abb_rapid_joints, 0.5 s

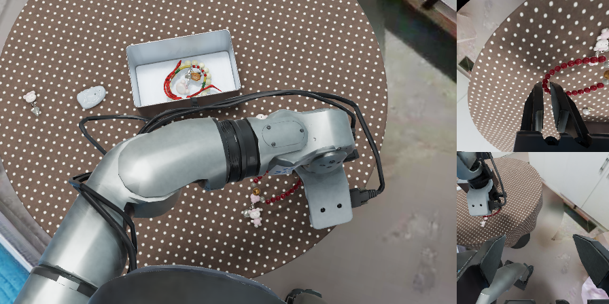R joints 20 -36 -72 -47 25 74 80, 156 -277 192, 75 35 -56, 36 -93 -10, 82. L joints -91 4 -88 37 6 -4 -76, 269 -68 42, 1 1 -100, -38 93 1, 8. Camera 103 7 718, 25 4 -97, 16 -99 0
T_ROB_R: MoveAbsJ [20.2,-35.7,-72.4,-47.4,25.1,74.2,80.1], vmax, fine, tool0;
T_ROB_R: g_MoveTo 81.8;
T_ROB_L: MoveAbsJ [-91.1,3.8,-87.9,37.3,6.2,-4.2,-75.7], vmax, fine, tool0;
T_ROB_L: g_MoveTo 7.9;

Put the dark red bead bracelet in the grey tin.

T_ROB_L: MoveAbsJ [-95.2,6.2,-84.4,31.8,3.2,-1.1,-80.1], vmax, fine, tool0;
T_ROB_L: g_MoveTo 0.0;
